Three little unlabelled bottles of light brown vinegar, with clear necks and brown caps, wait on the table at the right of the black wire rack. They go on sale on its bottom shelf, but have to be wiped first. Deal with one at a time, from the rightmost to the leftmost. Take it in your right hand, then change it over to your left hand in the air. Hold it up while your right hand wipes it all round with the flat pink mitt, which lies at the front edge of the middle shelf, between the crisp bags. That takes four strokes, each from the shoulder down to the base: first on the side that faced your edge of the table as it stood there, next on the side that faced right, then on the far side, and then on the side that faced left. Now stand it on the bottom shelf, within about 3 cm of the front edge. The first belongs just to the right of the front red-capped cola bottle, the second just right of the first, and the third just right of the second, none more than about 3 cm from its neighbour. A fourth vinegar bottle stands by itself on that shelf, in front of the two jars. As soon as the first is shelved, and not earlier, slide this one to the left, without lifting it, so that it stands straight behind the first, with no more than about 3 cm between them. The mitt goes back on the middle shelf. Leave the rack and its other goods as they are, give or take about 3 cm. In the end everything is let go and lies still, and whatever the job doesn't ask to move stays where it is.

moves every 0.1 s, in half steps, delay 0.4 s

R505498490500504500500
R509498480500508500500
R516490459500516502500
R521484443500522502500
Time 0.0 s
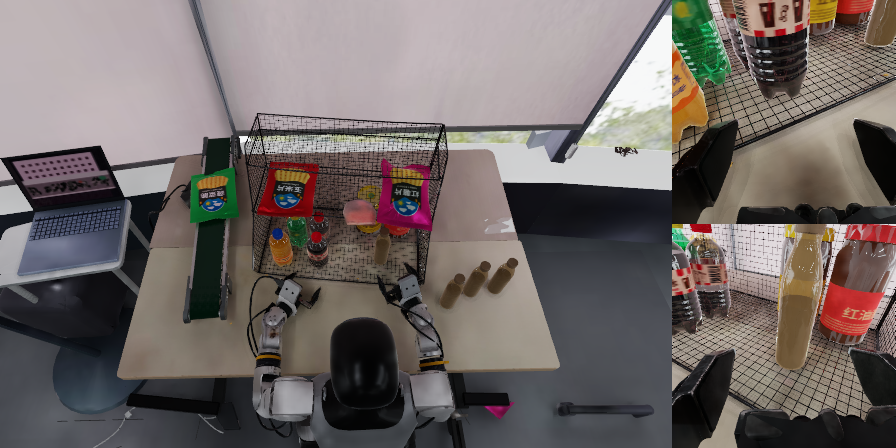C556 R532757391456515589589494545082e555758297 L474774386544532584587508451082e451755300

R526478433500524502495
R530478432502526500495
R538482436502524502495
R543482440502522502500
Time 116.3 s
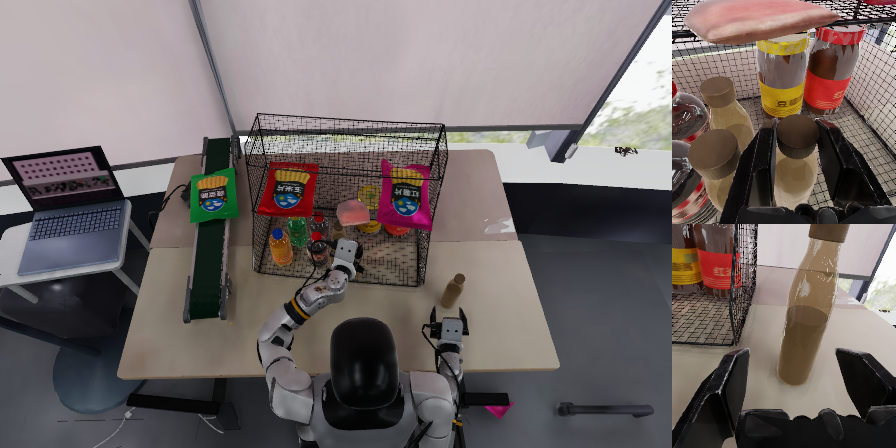C556 R572758361509519598599492492061e547752268 L509740400529535589595499469026e455735331

R506510492501504512500 L514498493502504504490
R504508494501502510500 L514498493502506504490
R498504496502500508500 L514498493502506504490
R494502496 L512498493502506504490
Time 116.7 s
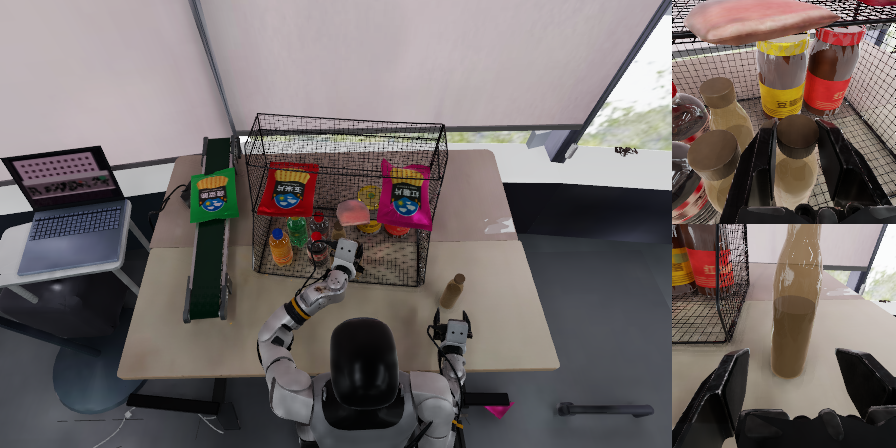C556 R574759360511520597599497490061e547752268 L509740400529534589595499469026e455735331

R492500498 L512498493502506504519
R492502498 L514498493502504504519
R492502498 L512498493502504504516
R492502496 L515500491502506504500
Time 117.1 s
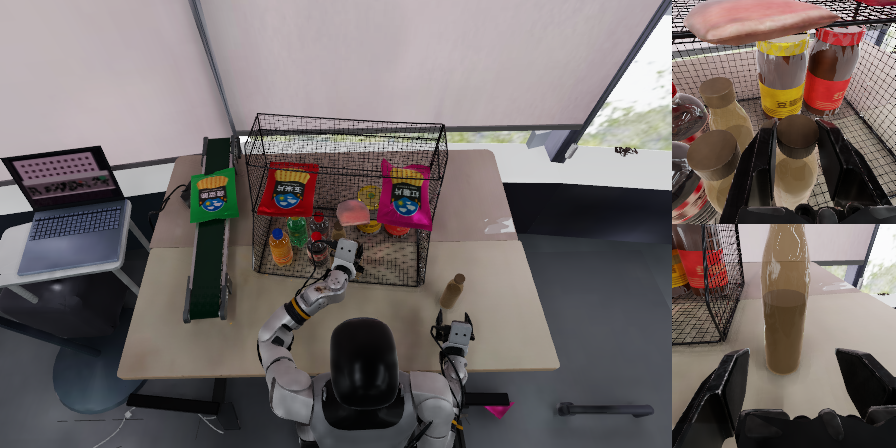C556 R575760360512520597599501488061e546752268 L510740400529534589595499469026e455735331

R492500496 L513500491502506504500
R492500496 L512500493502504504500
R492500498 L512500493500504504500
R492500498 L513502491500506506500
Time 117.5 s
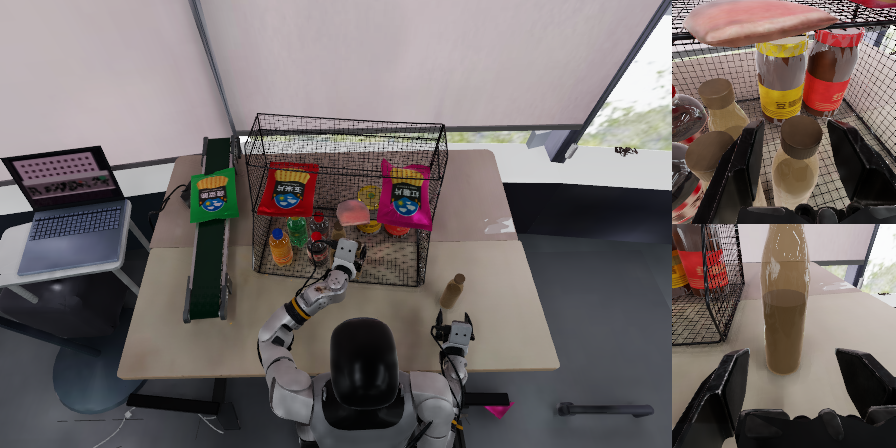C556 R576761360512520597599501488061e546752269 L510740400530534589595499469044e455735331

R492500498 L513502491500506506500
R492500496 L513502491500506504500
R492500496 L515500491500506504500
R492500498 L513500491500506504500
R492500498 L513500491500504504500
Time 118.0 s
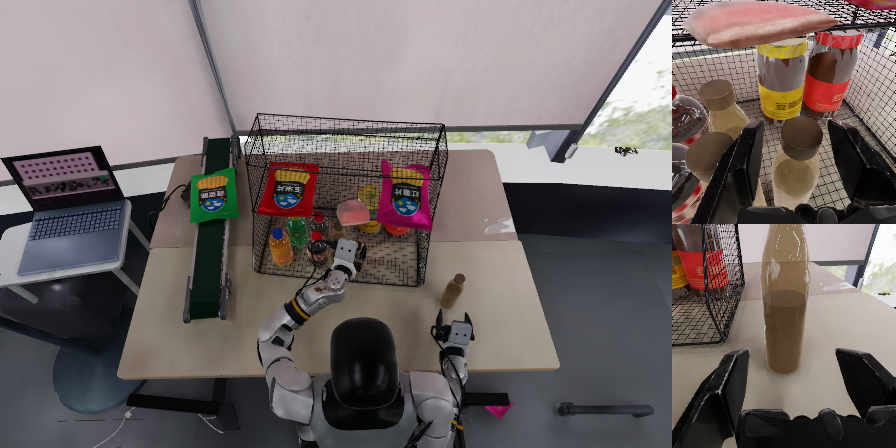C556 R575761360512519597599501488061e546752269 L510740400530533590595499469044e455735331

R494500496 L512500493502504504500
R492500496 L514500493502506504500
R492500496 L515500491502506504500
R492500498 L513502491500506504500
R492500498 L513502491500504506500
R492500498 L513502491500506506500
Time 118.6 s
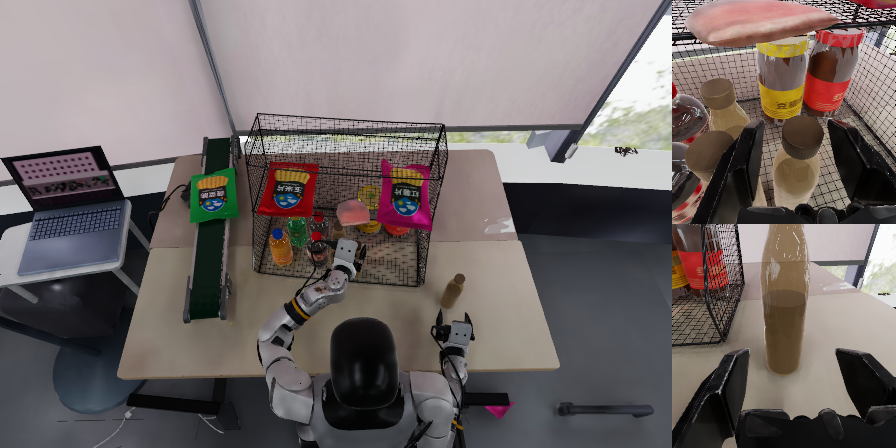C556 R576760360512519597599501488061e546752269 L510740400529533590595499469044e455735331

R492500496 L513502491500506504500
R492500496 L515500491500506504500
R492500498 L515500491500506504500
R492500498 L513500491500506504500
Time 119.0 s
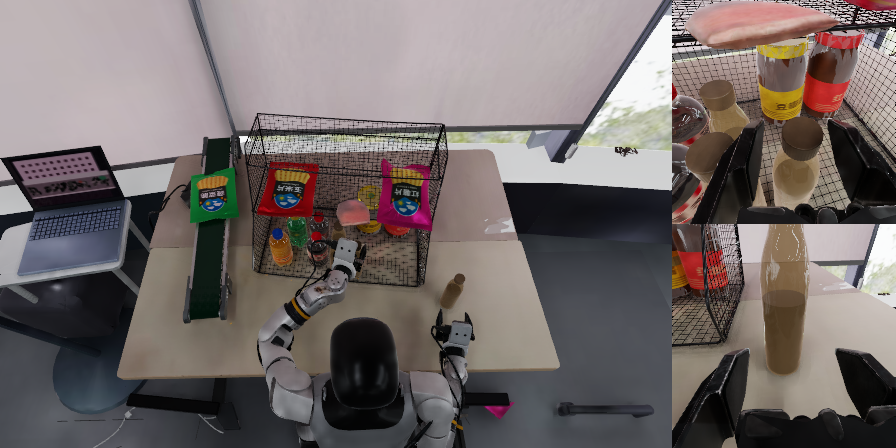C556 R576760360512519597599501488061e546752269 L510740400529533590595499469044e455735331

R494502508 L509500480500506504500
R495504518 L506500470500504504500
R498510538 L497500448500506504500
R501516550 L492500431502506504500
R503520556 L494496436502506504500
R505524554 L503494446502508504500
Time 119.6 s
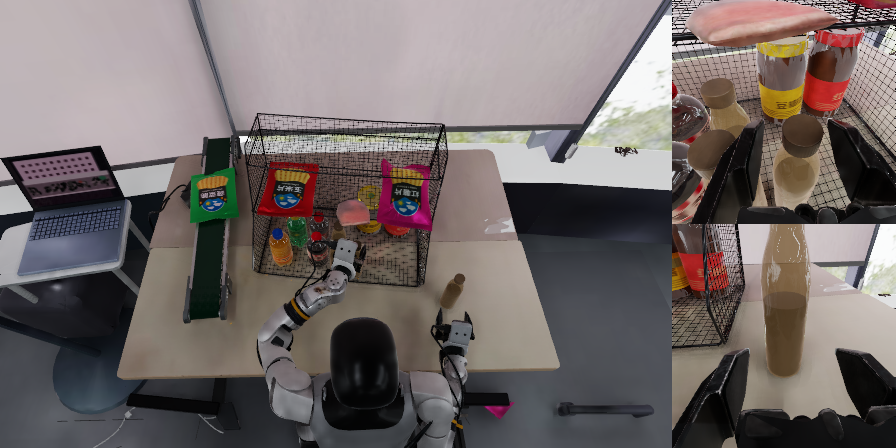C556 R575760363511518598599502489061e547754272 L508740398529533590595499470044e453737329

R504524538494500500500 L508494466502508504500
R503518526 L509500480500506504500
R499512510 L513502489500506504500
R498508502 L511504491500504504500
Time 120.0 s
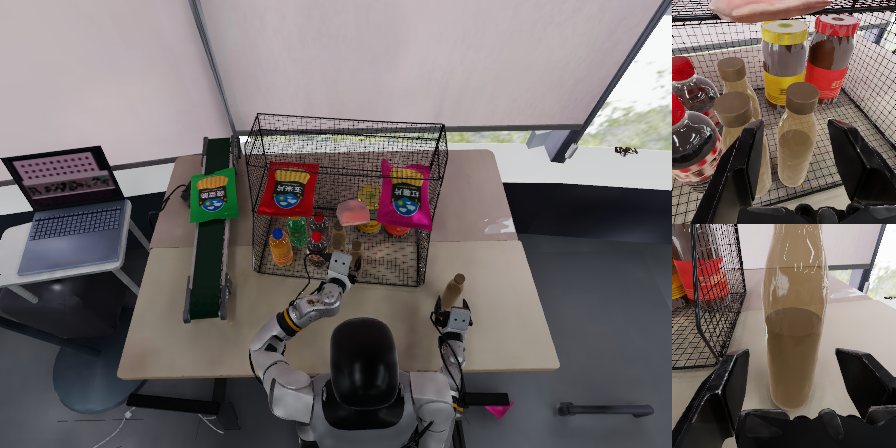C556 R576761372510517598599503489061e550756279 L506740390529533590595499469044e450738326

R496504498498498500460 L513504491500506504500
R494502498498498500460 L513504491500506504500
R494502498498498498460 L513502491500506504500
R494502498498498500460 L511502491500504504500
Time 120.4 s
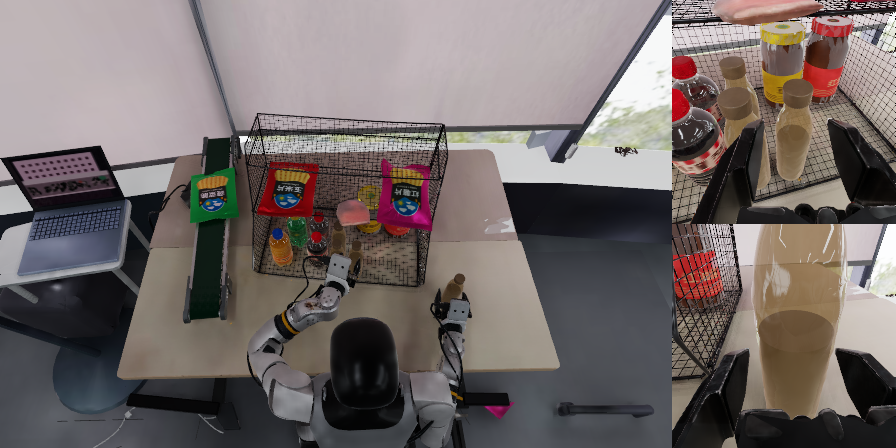C556 R577763376511519598599503488061e551757284 L505739388530533590595499469044e449738326

R494502498498498500460 L511504491500504504500
R494502498498498500460 L513504491500506504500
R494492498 L513500487500510504500
R494482498 L511496483502512504500
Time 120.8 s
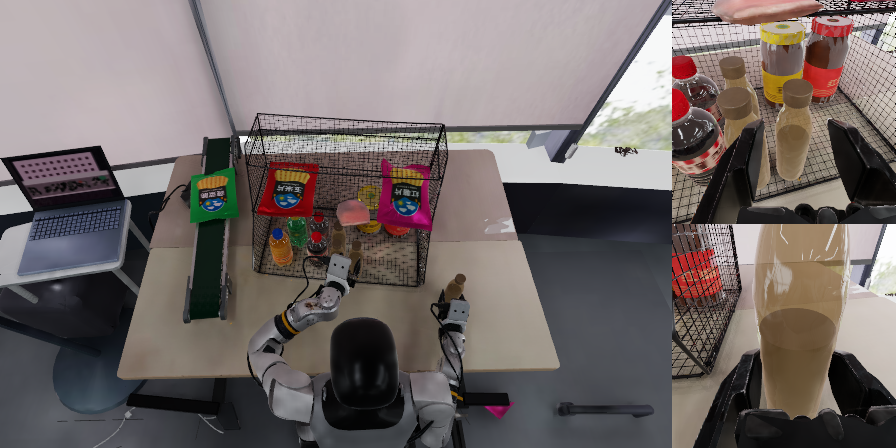C556 R577763376511519598599503488042e551757284 L505739388530533590595499469044e449739326

R476468493500484500490 L509492478502518504500
R459452488504472500490 L511492475500522504500
R441446485508460500490 L510488469500526502500
R433446486510454501490 L510486465500530502500
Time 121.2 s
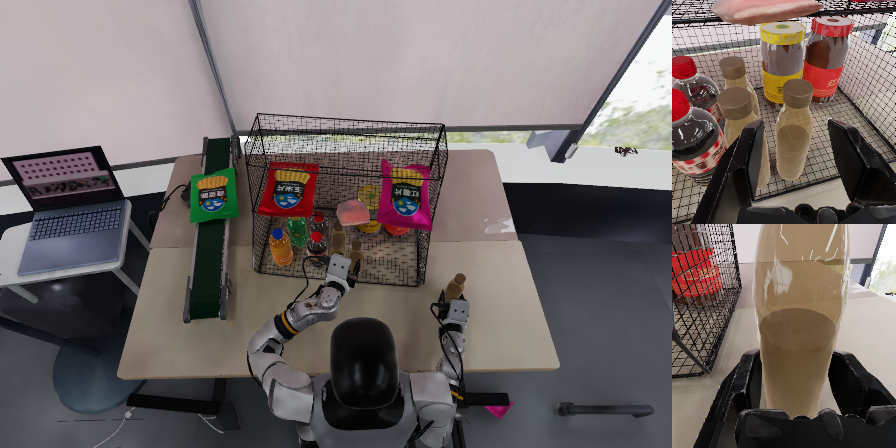C556 R577763376511522597599502488042e552757283 L505739388531533589595499468044e448738325

R433456484508452500490 L508482462502532502500
R431460482508452502490 L512482463502534502500
R429462482508452502490 L510482461502534502500
R429462484508452502490 L508482460500534502500
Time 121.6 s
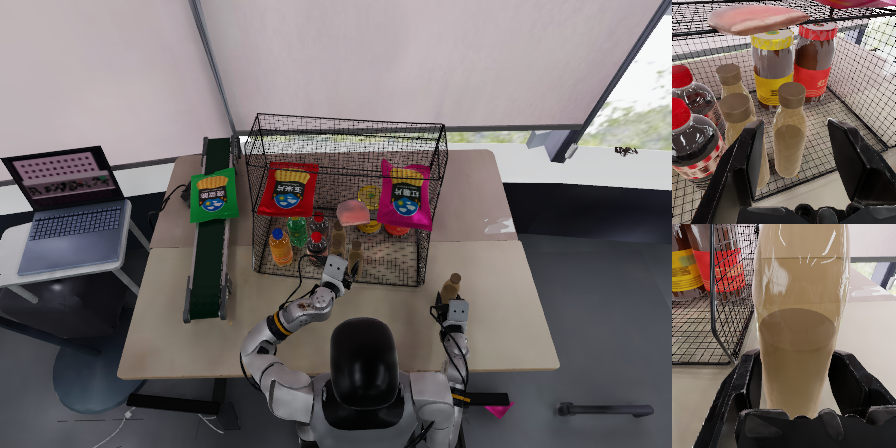C556 R570759373493524597600502506042e556755280 L505736384540532586591499458044e444736323

R427464484508452502490 L508484460500534502500
R425466484508452504490 L506484462500532502500
R419468483506452504490 L506486462500532502500
R419466485506452504490 L504484462500532502500
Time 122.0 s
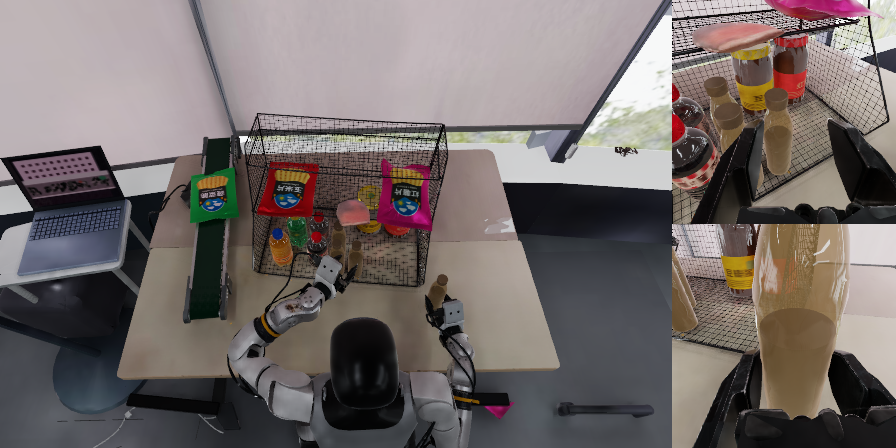C556 R557755371464523590593503536042e561753279 L504731378557529577581500441044e437731320

R415466485506450504490 L504484462498532500500
R417468485506452504490 L502486464498532500500
R417472485504452504490 L500486466498530500500
R417474483504452504490 L498486468498530502500
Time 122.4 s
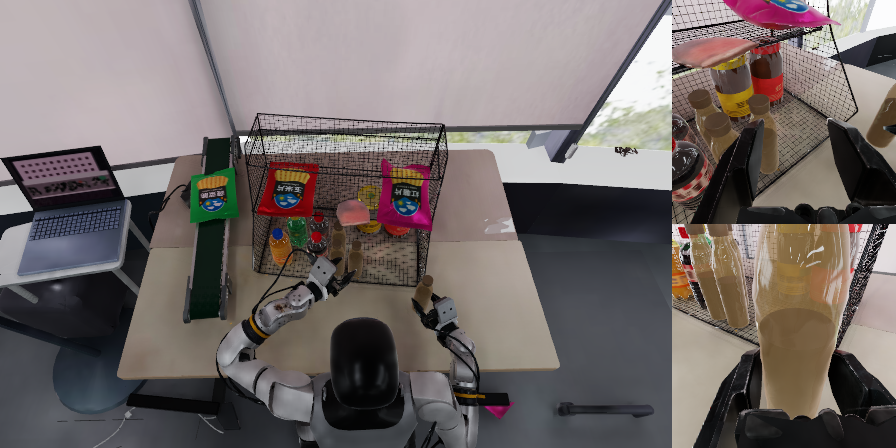C556 R546752369444523580582503557042e565752281 L504728373568528568570501429044e434728317

R419474481502450504490 L498486468498530500505
R423478482502452504490 L498488468498530500505
R425478480500452504490 L498486468500528500500
R427478480500452506490 L496488470498528502500
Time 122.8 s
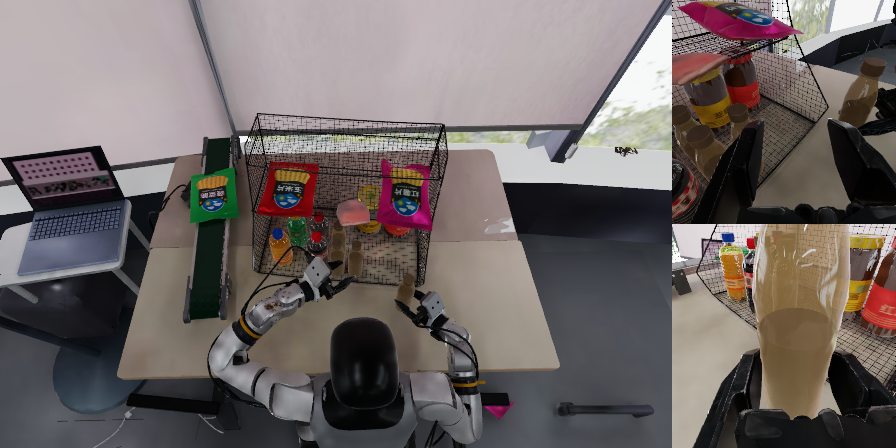C556 R530747367422522559561503579042e568751289 L504723366581527552554500416045e431724314

R431478478500454506490 L496488472498526502500
R437480480500458506490 L495488476498524502500
R453486483500468504490 L497494482498518502500
R463486486500474504490 L499498486496514502500
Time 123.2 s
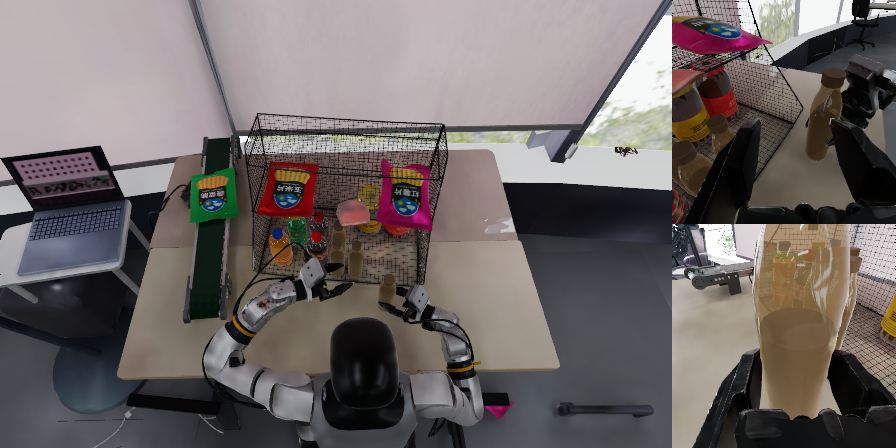C556 R518744365410521539540503592042e569750298 L504719361588525539541500409049e429722313

R467486486500476504490 L499500488496510502500
R469482488502478504490 L499500490496508502500
R473484488502480504490 L498502492496506502500
R478486491502484504490 L498502494498506504500
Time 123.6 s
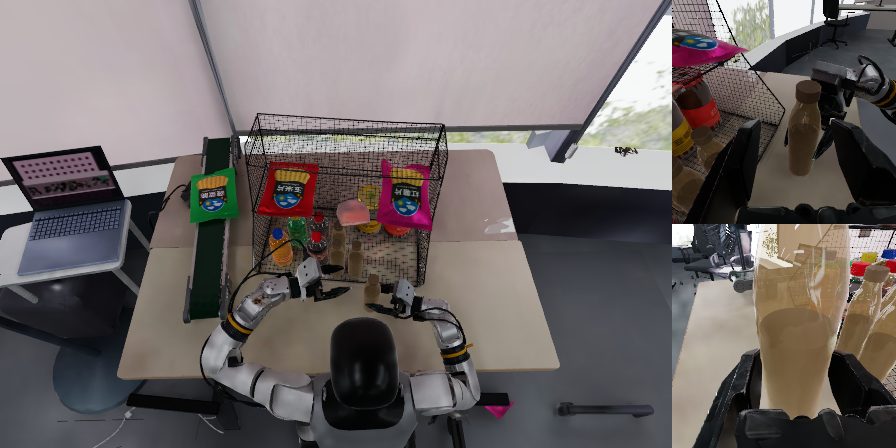C556 R509743363404521520522504598042e569749306 L503717357593524529529500404049e429721313

R482486493502488506490 L500504496498504504500
R482484493502488506490 L500504494498504504500
R480482493502486506490 L500506492496506502500
R480482493504484506490 L498504492496508502500
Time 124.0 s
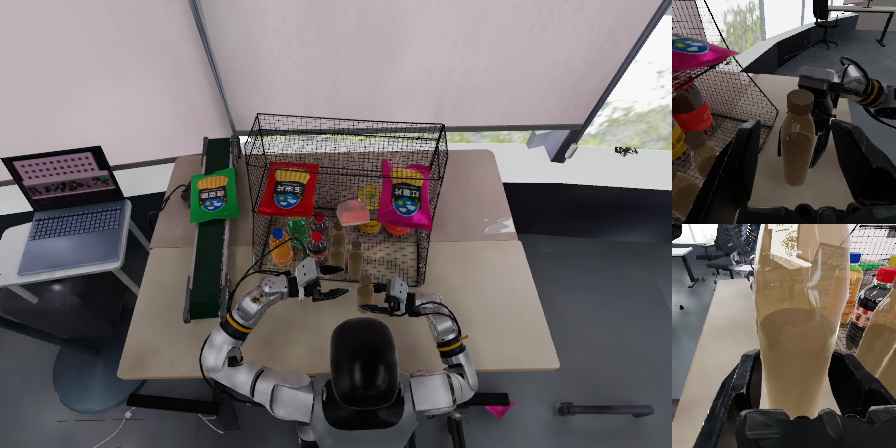C556 R505742361403522510512504599042e568749310 L503715356594524525525500403049e429720314

R484484493502488506490 L498504496496504502500
R490486493504494506490 L500506498
R494484496504496506490 L502508498
R494484496504496506490 L502508498
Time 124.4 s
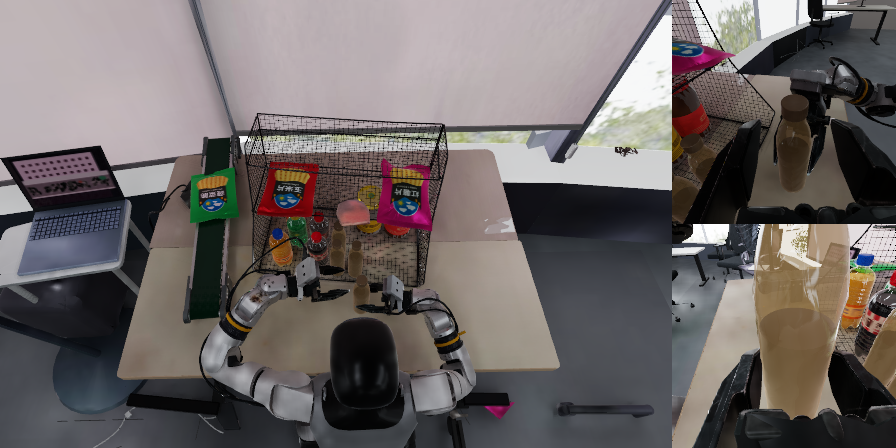C556 R502742361402522505506505600042e567748312 L502715355595524522522501402049e429720314

R494484496504496506490 L500508498
R494484496504496506490 L500508498
R494484496504496506490 L500508498
R494484496504496506490 L500508498
R496486498504498504490 L500508498
R498490498 L502508498
R498494500 L502508498
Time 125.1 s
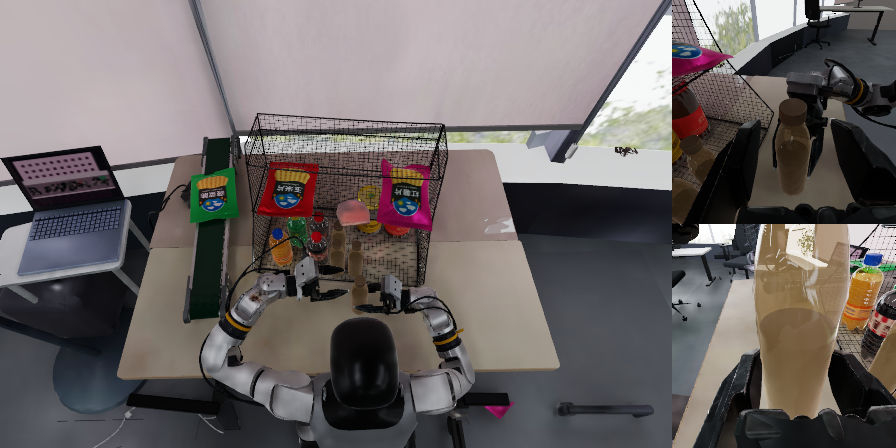C556 R501742360402521503504506600042e567748313 L502714355595523521522501402049e429720314

R500496500 L502504498
L502504498
L502504498
L502504498
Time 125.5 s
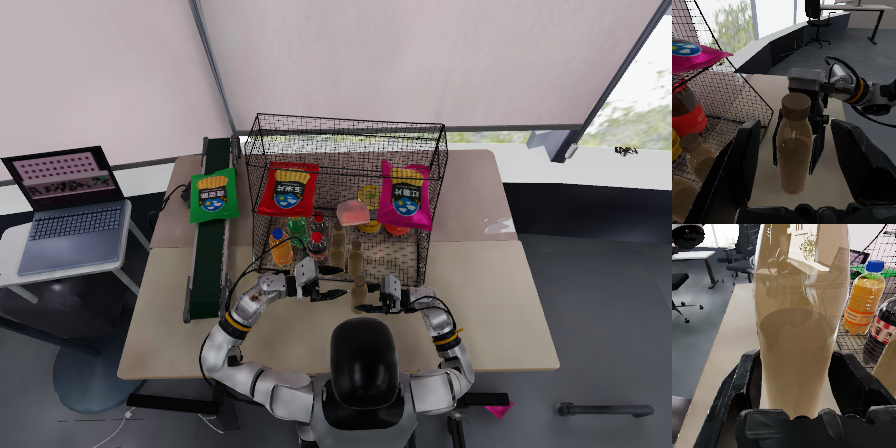C556 R501740360402520502503505600042e567748313 L502715355595524521522500402049e429720314

L502504498
L502504498
hold
hold
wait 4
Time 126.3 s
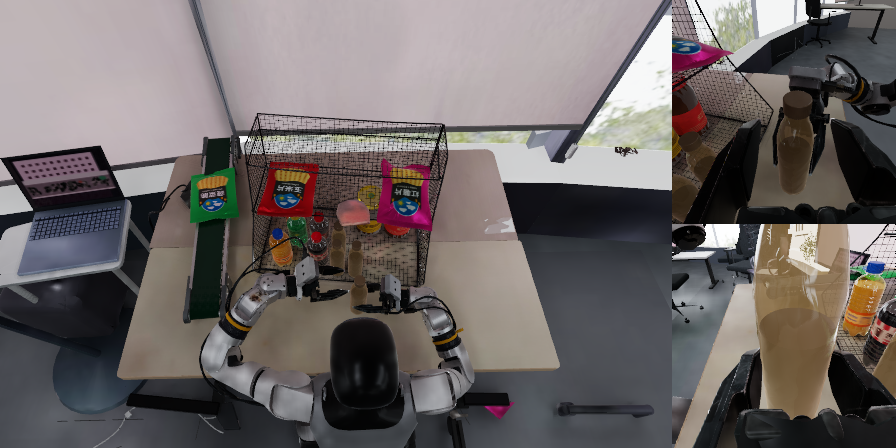C556 R501740360402519502503504600042e567748313 L502716355595525521522499402049e429720314

R500500498 L506502500
R498500498 L514504501
L530508504
L542512504
R500504498 L546514507
L544516507
L534512508
L522510505
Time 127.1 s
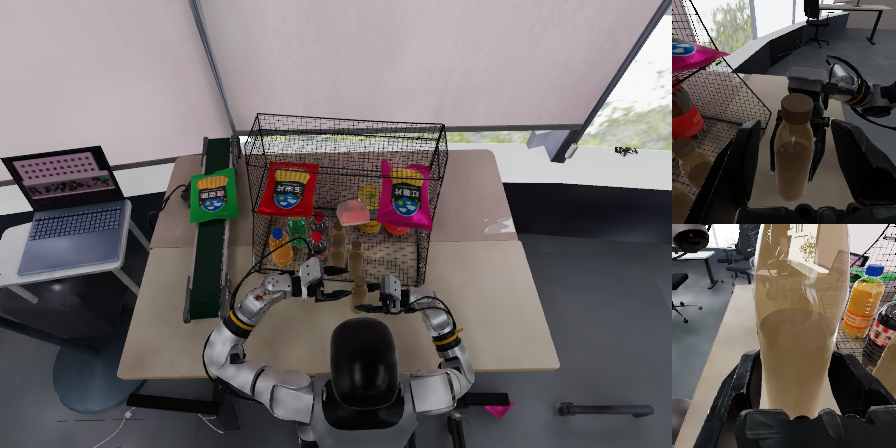C556 R501740360402519502503503600042e567748313 L507716355595524520521500402049e431721317

L510506505
L504502502
L500500502500500500460
L500500502500500500460
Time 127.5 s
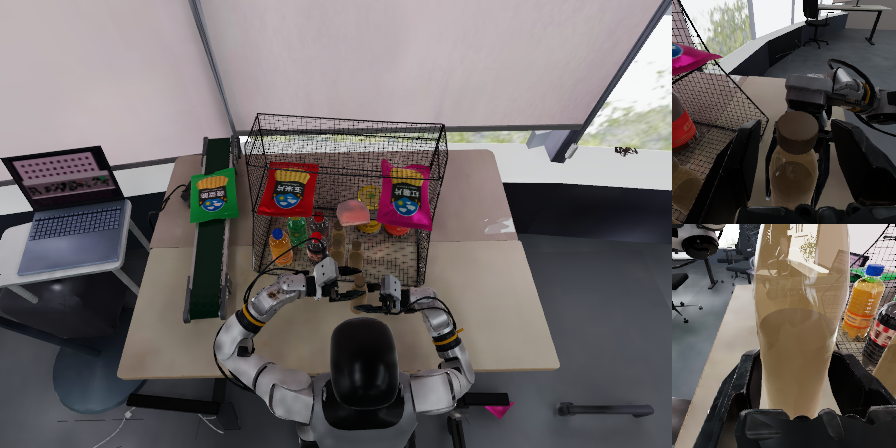C556 R501740359402519502503504600042e567748313 L514718355595525520521499402049e434723321

L500500502500500500465
L500500502500500500475
L500500502500500500475
L500500502500500500475
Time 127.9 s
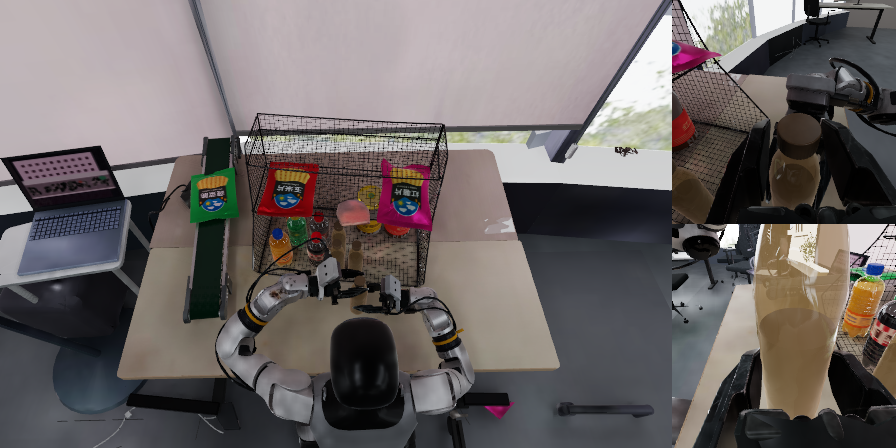C556 R501740359402519502503504600042e567748313 L514718356595525520521499402026e435723322

R500500500500500498518
R500500500500500498518
R500500500500500500516
R502504502 L500486500504500494490
R502506502 L502486500504500496490
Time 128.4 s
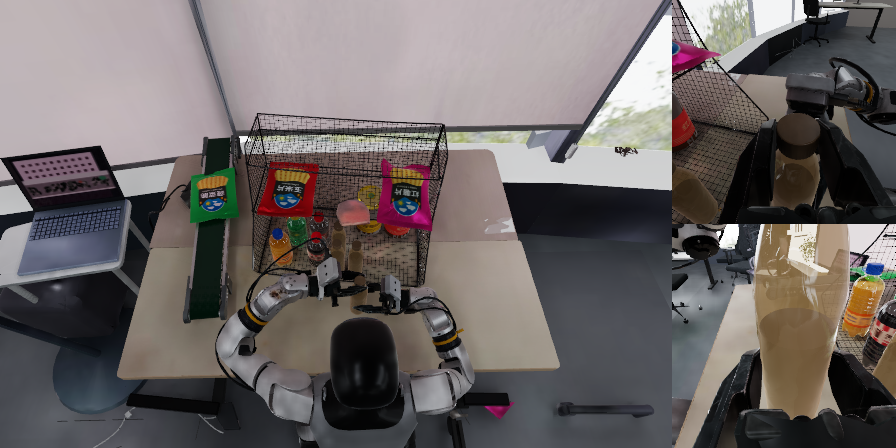C556 R501740359402519502503504600043e567748313 L514718356595526520521499402026e435723322

R504506502 L500490500
R504506502 L500492498
R514508503 L490492499
R526508501 L480492499
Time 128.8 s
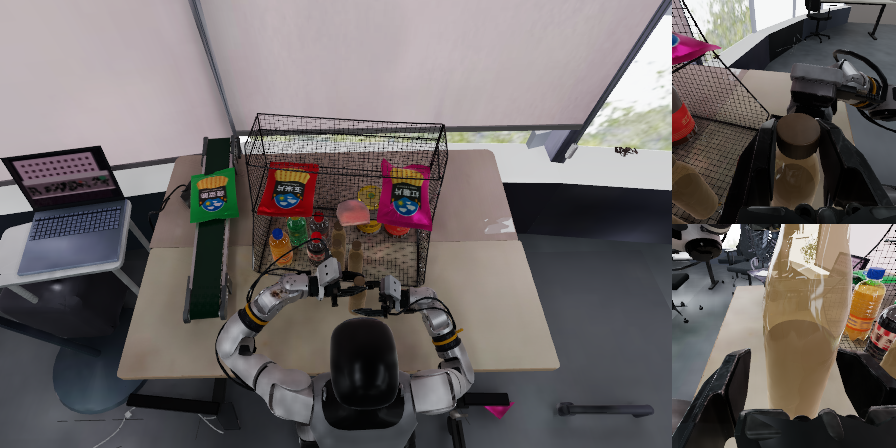C556 R500739359402519502502503600059e567748313 L514720356594527521522499402026e435723322

R531502514510508497500 L454492501
R531496526524514495500 L436490506
R522492535536520494500 L423490512504486496490
R518492541541522492500 L423484514504476496490
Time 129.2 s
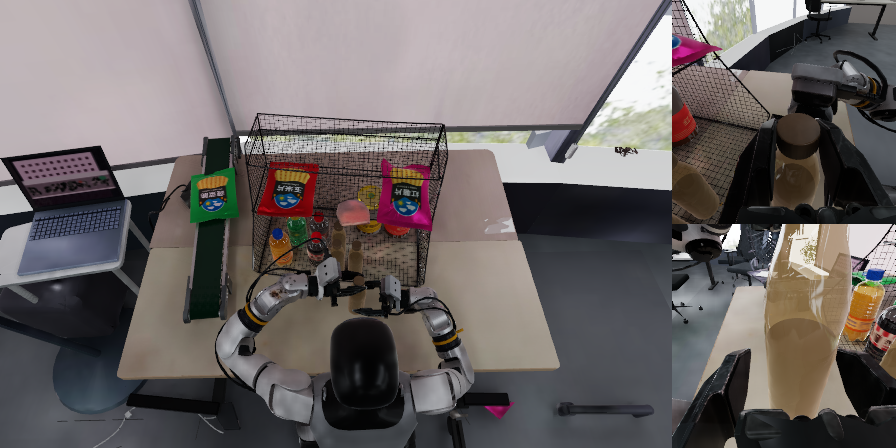C556 R502739359402518502503502600059e567748313 L511720356594527520521498402026e433723319

R512492543541524490496 L427482512506466496490
R508492541541524488500 L435478508506462496490
R508492541539524486495 L441478511506458496490
R506490540539522486500 L445476511508458498490
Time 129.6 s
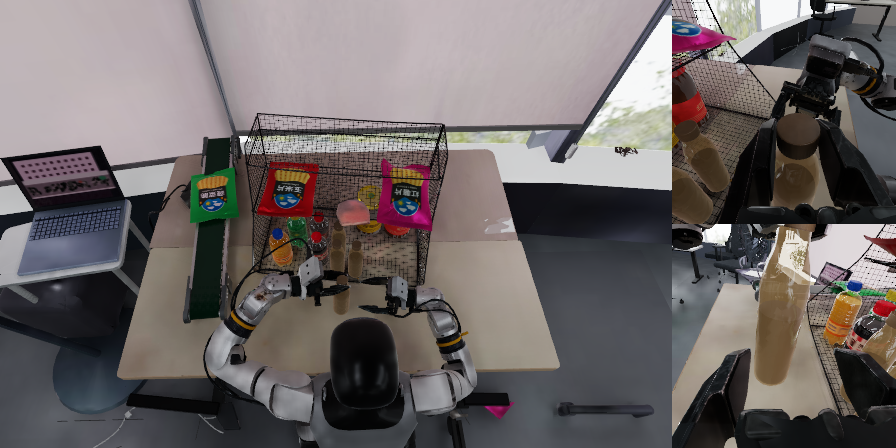C556 R505736363402517513510484598059e568748312 L499721358592528528530497405026e429721312

R506492540539522484500 L447476511508458498490
R504492538539522482500 L447476511508456498490
R506494540537524480500 L447474513510458499490
R506492538537524478500 L447476511508458500490
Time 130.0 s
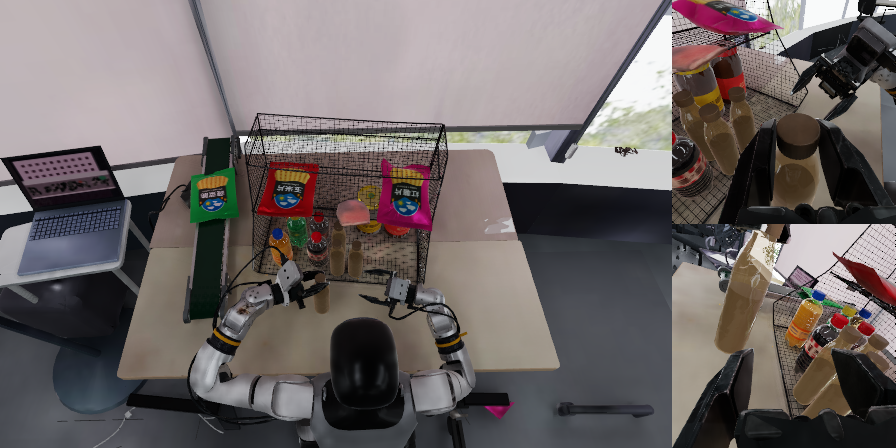C556 R506732370406517529521460589054e567749312 L488721361582528550553497415026e425719301

R506492538537524478495 L457480510506466500490
R508492539535524476495 L470486506504476500490
R508492539536524474495 L486490503504488500490
R508492539534524472500 L492496502502494502490
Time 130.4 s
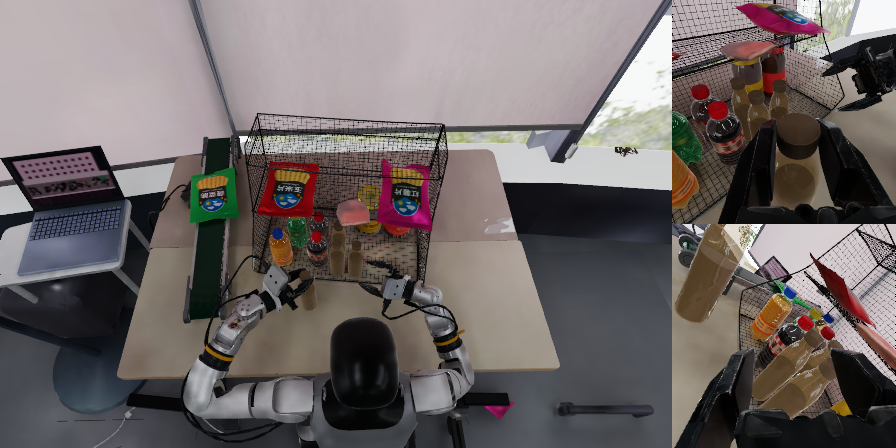C556 R507729376412516545526438574054e567748313 L478720365566527571574498432026e424719293

R510492539534524472500
R510492541532526470500
R512492541532526470500
R512490541530526468500
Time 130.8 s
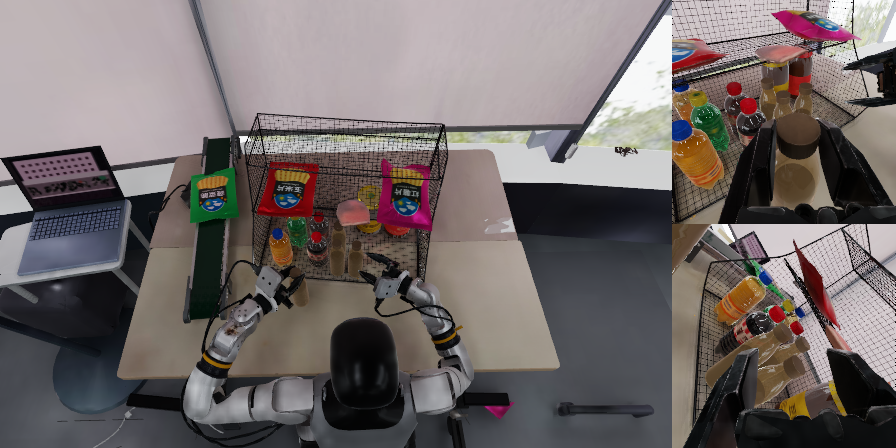C556 R507725381420516558525421555047e567747316 L474718366558526577580499440026e424720291

R514490541530526468495
R516490543528528468495
R513490547526530467500
R513492551524532465500
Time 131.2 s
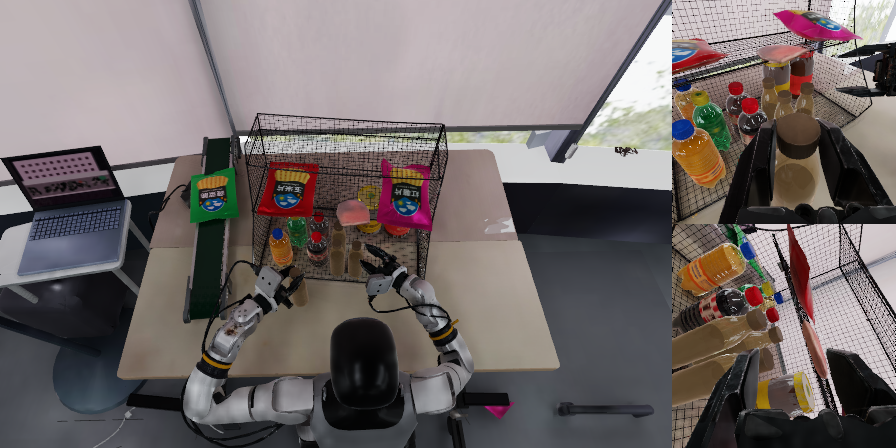C556 R507722387432515572515407534046e566744320 L474718366557526578581500441026e424720291

R511498553518532473500
R509508549509530482500
R508510543505526490500
R510508537502524492500
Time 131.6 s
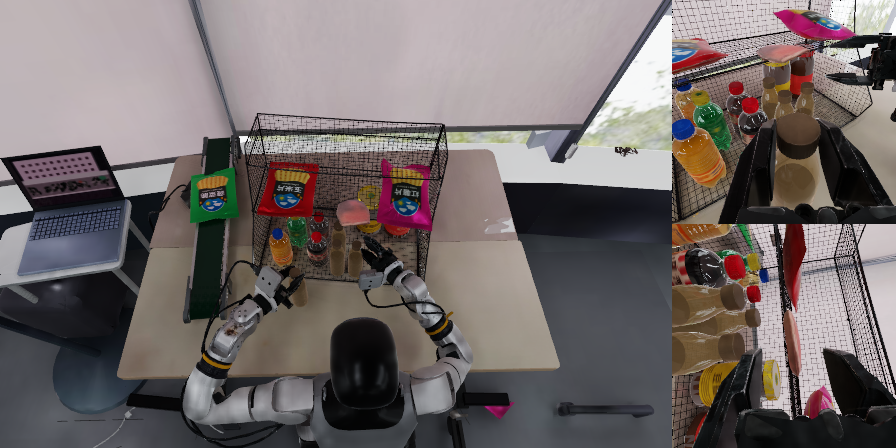C556 R507719393443514581503402518043e565742324 L474718366557526578581500441026e424720291

R510504531504520492500
R513504523502516494500
R511502521502514494500
R509500523502514496500
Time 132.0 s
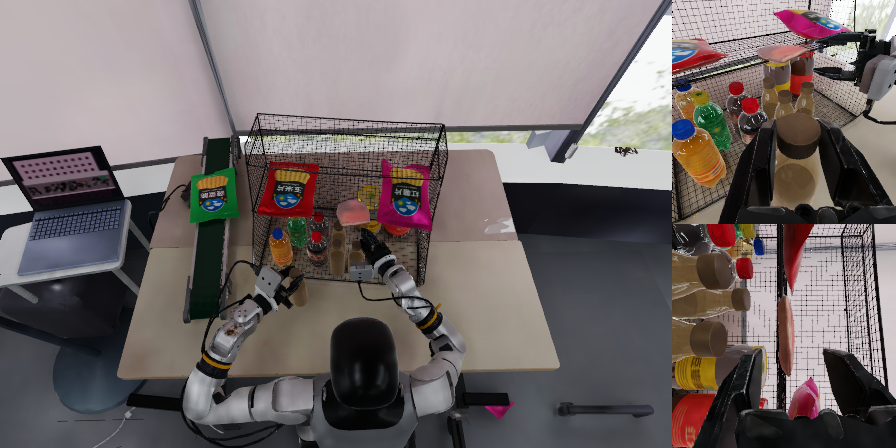C556 R506720399454514587498401515043e561741328 L474718366557526578581500441026e424720291

R509500525502516498500
R509502523502516498500
R511500517502512498500
R511498511504508496500
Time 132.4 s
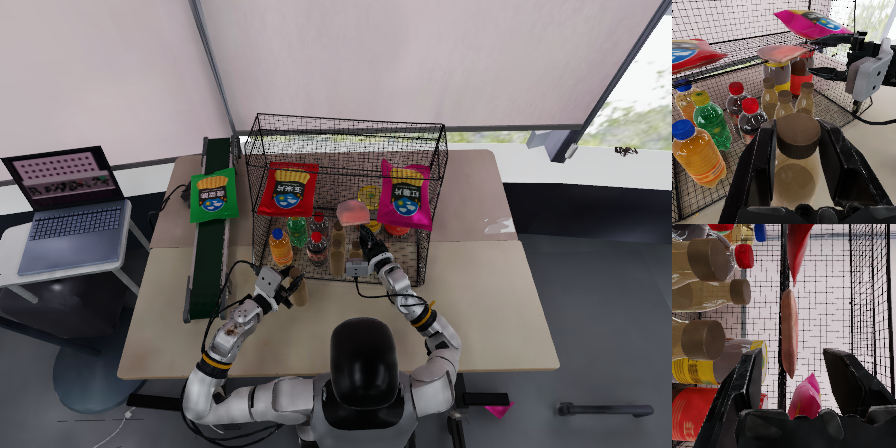C556 R506720402458514590497401514043e558741330 L474718366557526578581500441026e424720291

R512496509504506496500
R512494509504506496500
R514496509504506496500
R512494507504506498500
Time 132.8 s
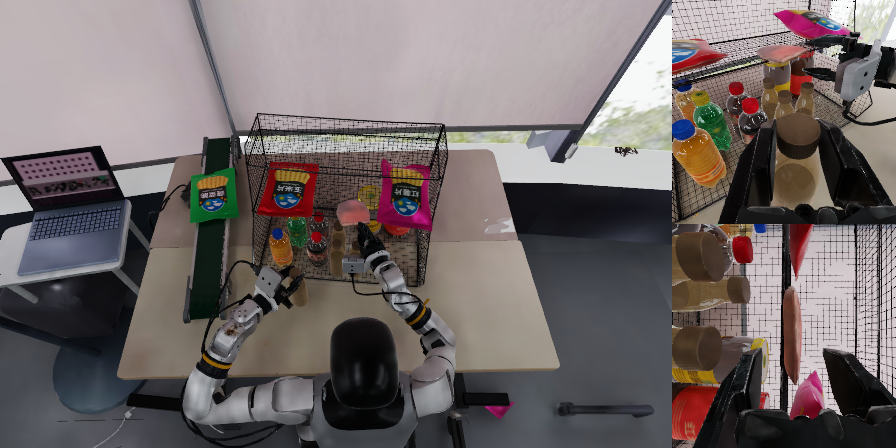C556 R505721403462515591497401515043e556741331 L474718366557526578581500441026e424720291

R512494507504506498500
R512494507502506498500
R512494507504506498500
R512496507504506498500
R512494507504506498500
R512494507504506498500
R512496507502506498500
R512496507502506498500
R512496507502506498500
R512496507504506498500
R509496515504506498500
R509498521502506498500
R505500524
R503500522
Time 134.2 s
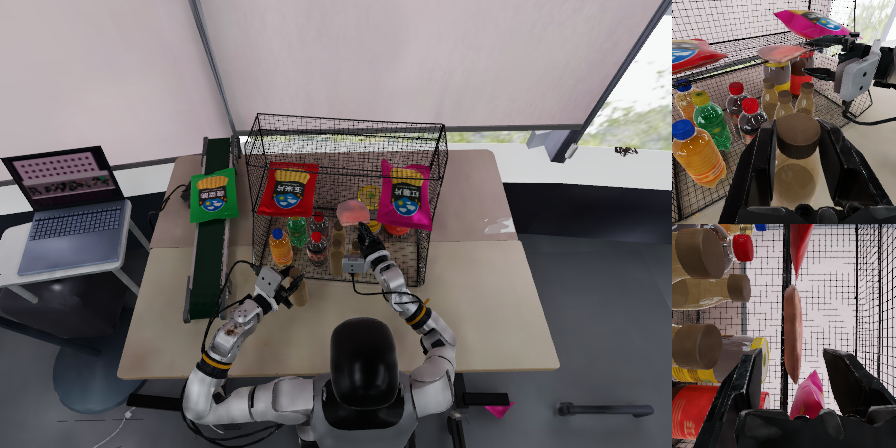C556 R506721404462515591497401515043e556741331 L474718366557526578581500441026e424720291

R501500522
R501500520
R501500516
R501500514
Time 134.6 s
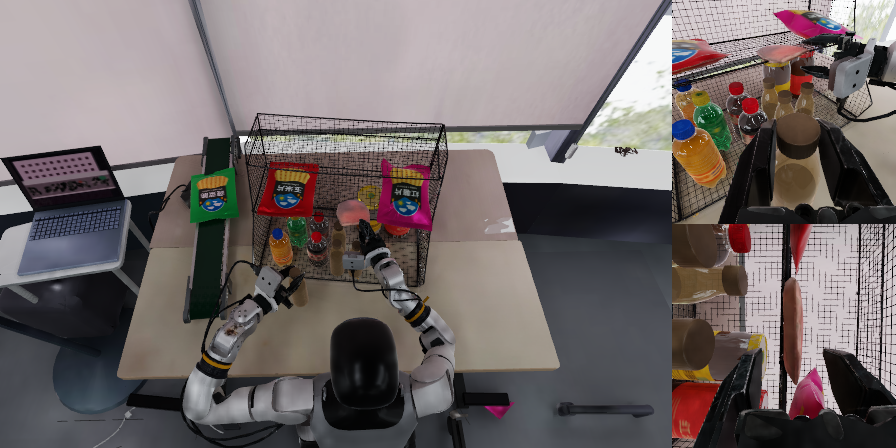C556 R506722407465515592497401514043e555740332 L474718366557526578581500441026e424720291

R499498514
R501496510
R502496506
R502496504
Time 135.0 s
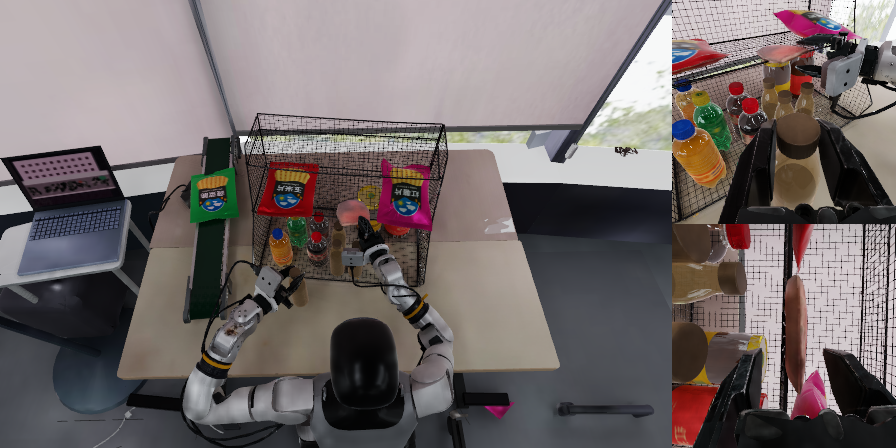C556 R506722409465515592496401515043e554739333 L474718366557526578581500441026e424720291

R504496504
R504496504502500500460
R502496502502500500460
R504496502502502500472
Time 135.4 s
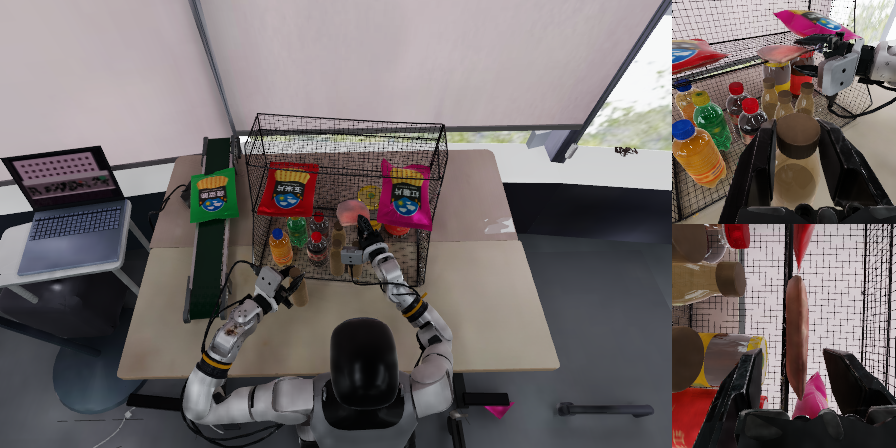C556 R505722410465515592497401515043e554739333 L474718366557526578581500441026e424720291

R506498504500502500490
R506498504502502498490
R506498504500502498490
R506498504
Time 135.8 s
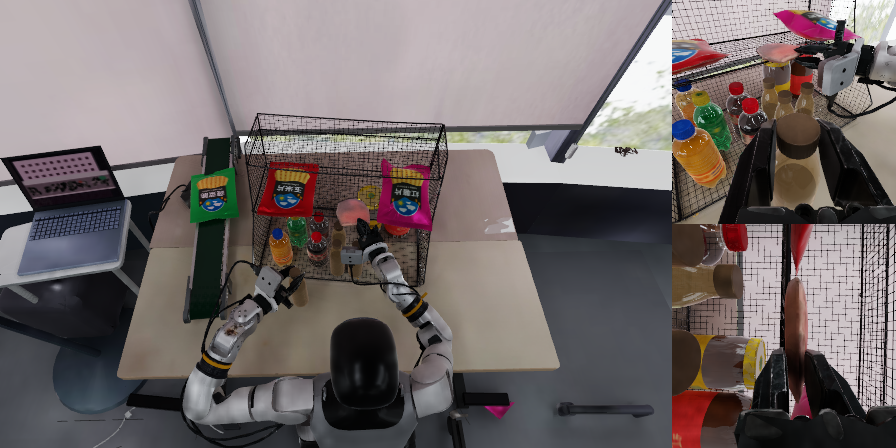C556 R505722410464514592497401514011e554739333 L474718366557526578581500441026e424720291

R506498504
R506496504
R506496504
R506496504
R506496502
R506496504
R504496502
R504496502
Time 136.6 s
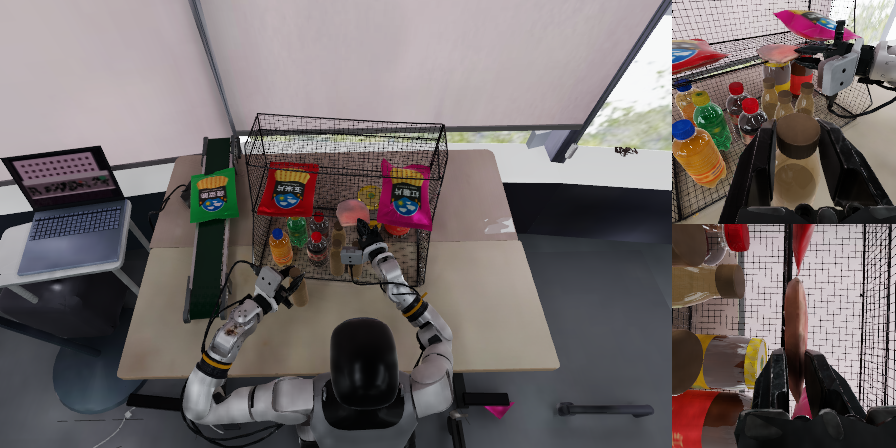C556 R505722410464515592496401515011e554739334 L474718366557526578581500441026e424720291

R504498502
R504498502
R504496502
R504498502
R504490502
R504482500
R503472484
R502466468
R501468446
R502478434
R508494432499498514490
R514500437494494530490
R519504449490490539490 L508500500
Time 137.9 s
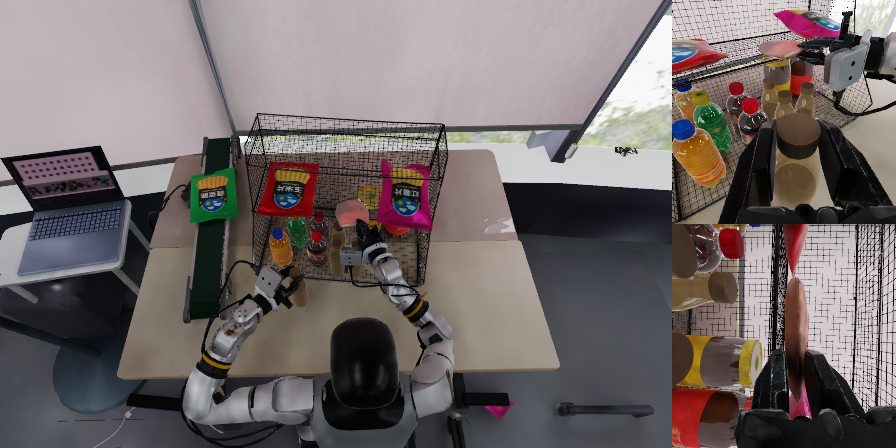C556 R504718405463516592496401515011e555739333 L474718366557526578581500441026e424720291

R518500457488488541490 L514500499
R516502463486486541490 L530500500
R516502465486484541490 L540502498498500498490
R516506465484484541490 L550502501
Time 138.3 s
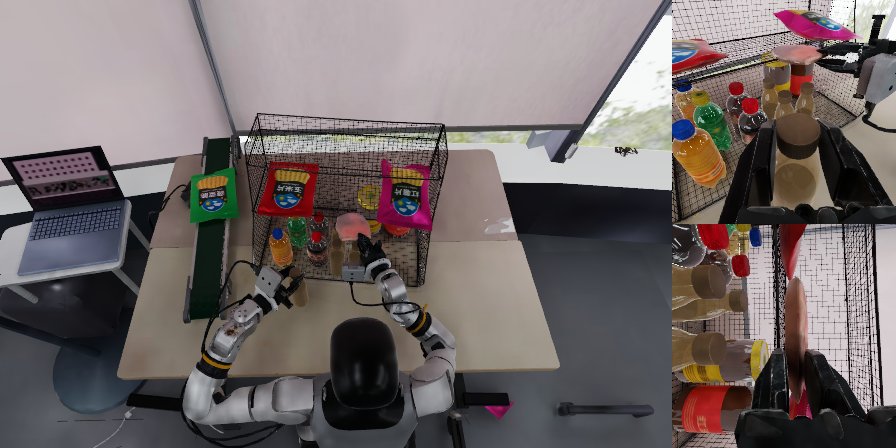C556 R506719393457514589511403521011e557745326 L474718366557526578581500441026e424719292

R516506467482484539490 L554506499498498498490
R514506467480484539490 L558508499
R514508467480484539490 L558510499496496498490
R514510467478484537490 L556514499494496498490
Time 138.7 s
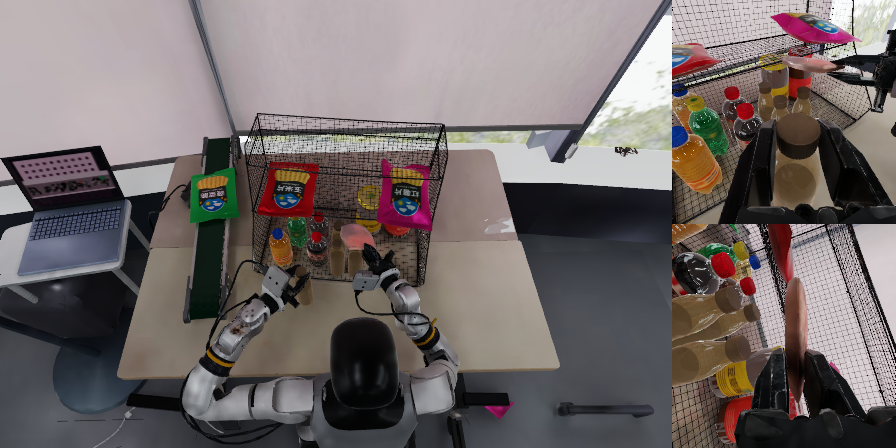C556 R509720388448512584529409531011e559749319 L480717366556525579581501442026e424718294

R514512467478482537490 L554518501492496500490
R514514467476482535490 L556520501492496500490
R514514467474482535490 L556524501492496504490
R512512467474482533490 L552526499492498504490
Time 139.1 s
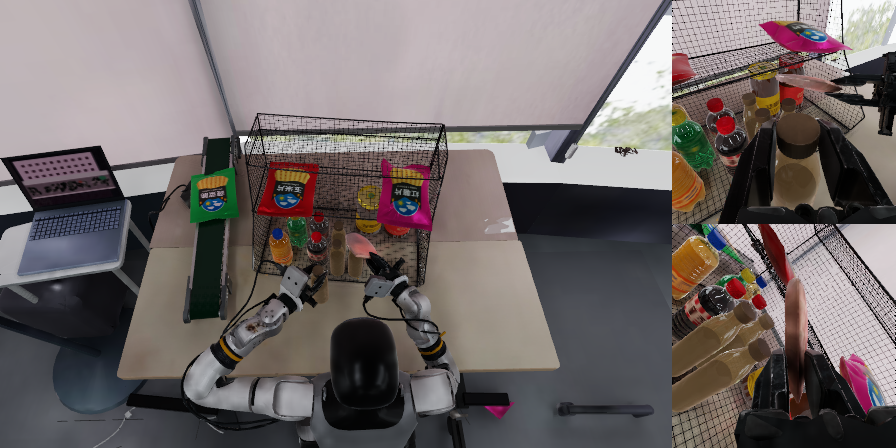C556 R512722382438510578545423545010e559753312 L491715366556523580582502442026e425716302

R510512471476484529490 L544522501494498506490
R507512474481486523490 L532518502496496506490
R505512478483488519490 L528512502
R503512480483488517490 L522510501
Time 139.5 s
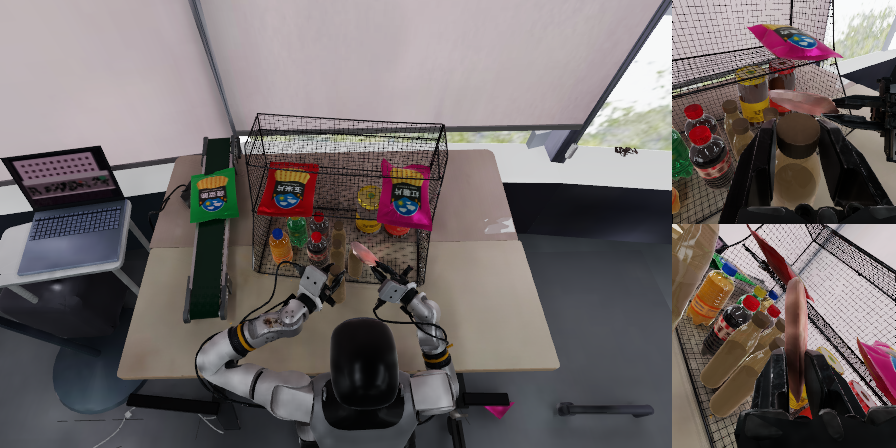C556 R515724378430507571554441560010e558755306 L501716367555524580583499444026e429718314

R503512482483490515490 L522506499
R503514484483490513490 L520504501
R503514486485492509490 L516502503
R501512486487492509490 L516502503
